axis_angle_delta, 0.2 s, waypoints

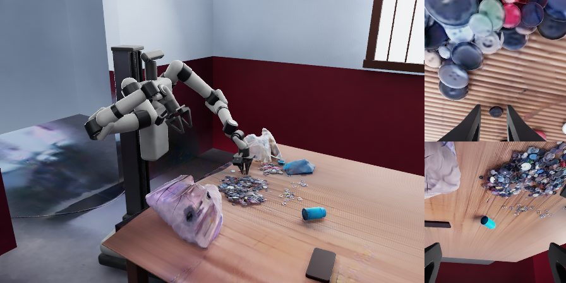R 279 -248 310, 56 0 -83, -2 100 -2, 89. L 475 39 8, 9 -2 -100, -99 8 -9, 21. Camera 909 -1657 811, -32 88 -34, 94 34 0

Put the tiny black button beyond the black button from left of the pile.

left position: 0.0 0.0 0.0; gripper: 2.1
